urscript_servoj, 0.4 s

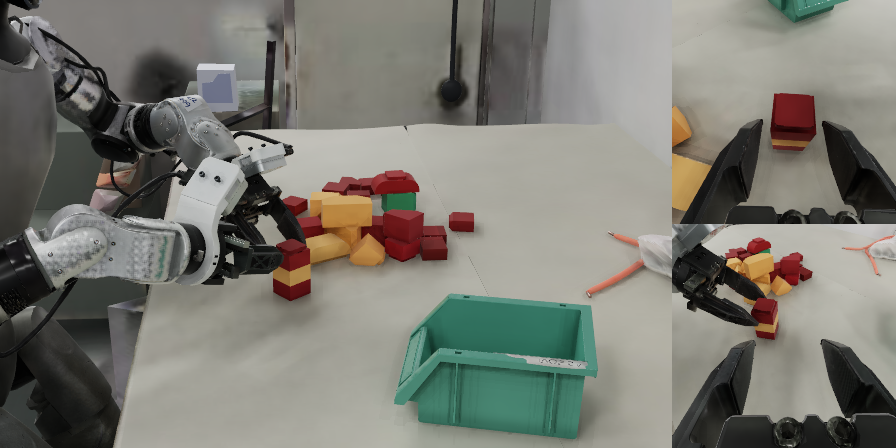R joints -10 -49 -5 -29 41 36 35, 279 -109 97, 58 72 -38, 77 -63 -1, 52. L joints -42 37 -31 -20 -49 51 4, 312 -4 53, 54 -65 -53, -76 -65 3, 48. Camera 307 -1015 516, 6 92 -39, 100 -6 0
servoj([-0.1698, -0.8521, -0.0928, -0.5130, 0.7106, 0.6317, 0.6050]) # right
rq_move(96) # right
servoj([-0.7310, 0.6437, -0.5343, -0.3440, -0.8628, 0.8925, 0.0613]) # left
rq_move(107) # left

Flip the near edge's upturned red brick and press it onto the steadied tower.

rq_move(95) # right
servoj([-0.6710, 0.7316, -0.4205, -0.4977, -0.9766, 0.9659, 0.1097]) # left
